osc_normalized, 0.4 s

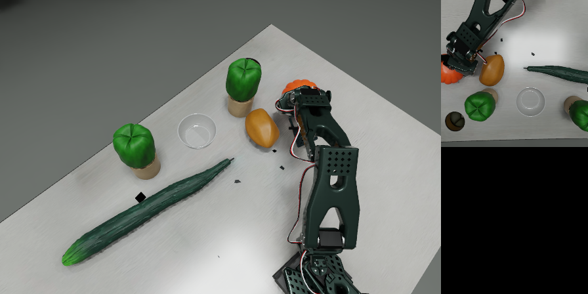R 261 -231 27, 39 -33 -86, 38 91 -18, 80. Camera 74 139 553, 34 -30 -89, -64 -77 2

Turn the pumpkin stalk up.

[-0.023, 0.017, 0.181, 0.027, 0.032, 0.000, -0.31]
